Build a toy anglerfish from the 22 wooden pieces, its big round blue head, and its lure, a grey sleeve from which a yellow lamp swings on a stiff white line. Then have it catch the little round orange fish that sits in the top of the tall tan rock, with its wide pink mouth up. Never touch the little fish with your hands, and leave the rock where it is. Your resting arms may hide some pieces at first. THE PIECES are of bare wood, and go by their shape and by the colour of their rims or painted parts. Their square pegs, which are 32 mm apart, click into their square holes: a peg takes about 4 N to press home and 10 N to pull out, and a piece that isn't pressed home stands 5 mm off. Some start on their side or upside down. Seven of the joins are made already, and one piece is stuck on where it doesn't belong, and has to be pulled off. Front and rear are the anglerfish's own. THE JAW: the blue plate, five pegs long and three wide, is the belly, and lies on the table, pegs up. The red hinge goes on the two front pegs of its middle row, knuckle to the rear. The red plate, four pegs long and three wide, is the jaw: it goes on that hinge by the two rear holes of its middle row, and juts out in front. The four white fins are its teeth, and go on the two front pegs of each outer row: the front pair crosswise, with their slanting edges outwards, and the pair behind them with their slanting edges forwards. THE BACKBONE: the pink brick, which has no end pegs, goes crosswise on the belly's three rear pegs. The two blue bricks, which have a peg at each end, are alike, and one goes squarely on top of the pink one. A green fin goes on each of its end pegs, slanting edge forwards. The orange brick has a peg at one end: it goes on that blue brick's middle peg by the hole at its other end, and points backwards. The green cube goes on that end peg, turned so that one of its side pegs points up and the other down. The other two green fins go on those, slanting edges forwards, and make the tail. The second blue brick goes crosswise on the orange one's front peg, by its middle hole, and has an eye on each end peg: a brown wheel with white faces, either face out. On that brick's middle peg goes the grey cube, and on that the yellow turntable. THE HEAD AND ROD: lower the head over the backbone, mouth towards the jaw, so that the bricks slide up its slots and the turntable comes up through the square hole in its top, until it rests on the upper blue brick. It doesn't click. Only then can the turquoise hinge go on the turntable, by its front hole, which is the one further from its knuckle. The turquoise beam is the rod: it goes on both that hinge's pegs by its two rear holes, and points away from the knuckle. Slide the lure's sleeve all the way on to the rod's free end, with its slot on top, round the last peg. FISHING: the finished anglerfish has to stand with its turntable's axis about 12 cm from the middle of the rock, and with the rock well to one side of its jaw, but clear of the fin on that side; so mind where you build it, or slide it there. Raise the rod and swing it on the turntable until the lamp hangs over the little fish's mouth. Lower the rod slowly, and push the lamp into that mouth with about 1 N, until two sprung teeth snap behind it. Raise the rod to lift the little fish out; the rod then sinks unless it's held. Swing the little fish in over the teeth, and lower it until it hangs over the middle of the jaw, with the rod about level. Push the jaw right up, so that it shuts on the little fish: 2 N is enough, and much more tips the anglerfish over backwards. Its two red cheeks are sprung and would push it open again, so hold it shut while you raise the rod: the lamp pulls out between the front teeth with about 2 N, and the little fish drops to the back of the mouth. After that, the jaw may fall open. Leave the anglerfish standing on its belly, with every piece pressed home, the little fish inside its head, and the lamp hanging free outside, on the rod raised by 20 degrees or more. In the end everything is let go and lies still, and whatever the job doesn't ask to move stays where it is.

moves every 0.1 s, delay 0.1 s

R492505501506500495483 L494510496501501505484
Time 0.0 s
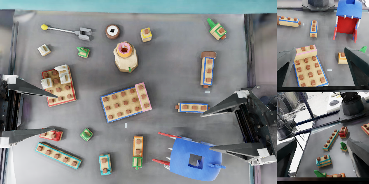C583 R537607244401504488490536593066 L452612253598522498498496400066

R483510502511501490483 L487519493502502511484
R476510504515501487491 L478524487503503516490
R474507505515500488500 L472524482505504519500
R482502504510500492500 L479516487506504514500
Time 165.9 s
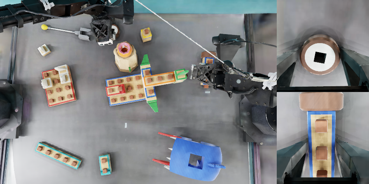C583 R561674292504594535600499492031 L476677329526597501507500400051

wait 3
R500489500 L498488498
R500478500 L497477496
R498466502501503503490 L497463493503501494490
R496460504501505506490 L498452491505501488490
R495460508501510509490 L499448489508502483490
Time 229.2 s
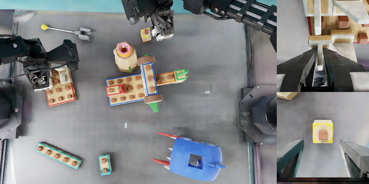C583 R508660325474596493469499595047 L419667287476597494526500403005

L499502500
L499503500
L499503500
L499503500
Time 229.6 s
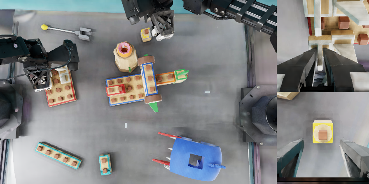C583 R508660325474596493469499595047 L419667287476597493526500403005

L499502500
hold
hold
hold
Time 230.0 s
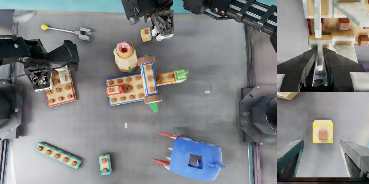C583 R508660325474596493469499595047 L419668287476597493526500403005

L499503500
L500505500
L500507500
L499509499
L499507499
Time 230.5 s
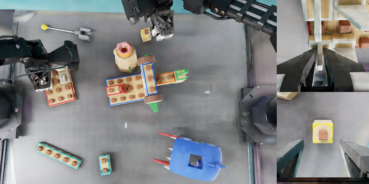C583 R508660325474596493469499595047 L419669287476597493526500404005

L499505499
L499506500
L499506499
L499506499
L500503500
L501500501
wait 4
R500501500 L500501500500500500514
R500502500500501499500 L500501500500500500514
R499503500 L500501500500500500511
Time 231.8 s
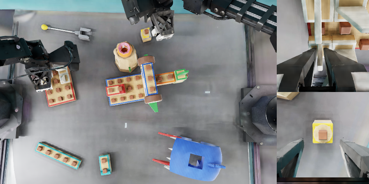C583 R508660325474596493469499595047 L419670287476597493527500404012

R499506500
R498508499
R498510499
R498513499
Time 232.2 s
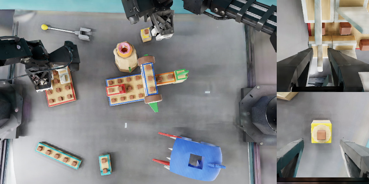C583 R508660326474596494469498595047 L419670287476597493527500404017

R498514498
R497516497
R496518497
R497515496
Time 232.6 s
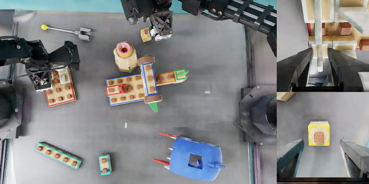C583 R507663327474596494470497595047 L419670287476597493527500404018

R497514495
R496514494
R497515493
R496515493
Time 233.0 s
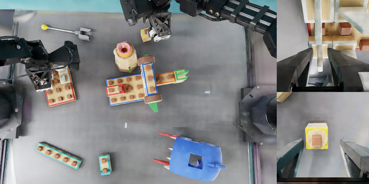C583 R507665327474596495471497596047 L419670287476597493527500404018

R496515493
R496516492
R497513492
R498511492
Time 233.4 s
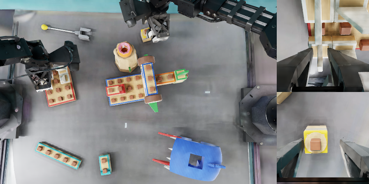C583 R506667327474596495471497596047 L419670287476597493527500404018

R499509493
R499509493
R499509492
R499509492
R499506494
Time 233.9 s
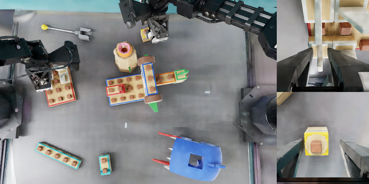C583 R506668326474596494470497595047 L419670287476597493527500404018

R500505496
R501503498
R502502499
hold
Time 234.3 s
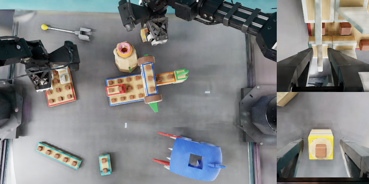C583 R506670325475597493470498595047 L419670287476597493527500404018

hold
hold
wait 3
R500500501500500500460
R500500500500500500460
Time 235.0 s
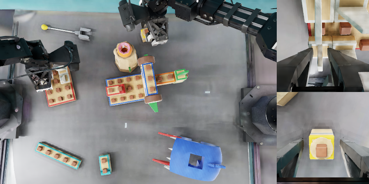C583 R506670325475597493470499595040 L419670287476597493527500404018

R499499500500500500466
R500500500500500500471
R500499501500500500470
R500500501500500500470
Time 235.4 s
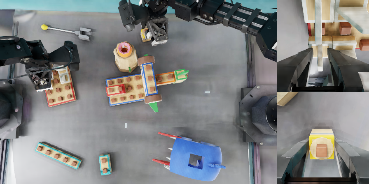C583 R506670325475597493470499595030 L419670287476597493527500404018

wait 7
R498489499 L502494501
R496479498 L502489501
R496467495 L505484502
R495456493501501501490 L507482502
R495459493 L507485502
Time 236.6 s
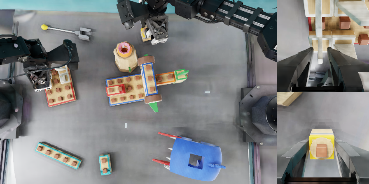C583 R506667324477597492470501596030 L418668287475597493527500404018

R496458492501501502490 L508484501
R498456491501502502490 L509482501501501498500
R499453490 L509480501
R499451488502501502490 L511483495501501496537
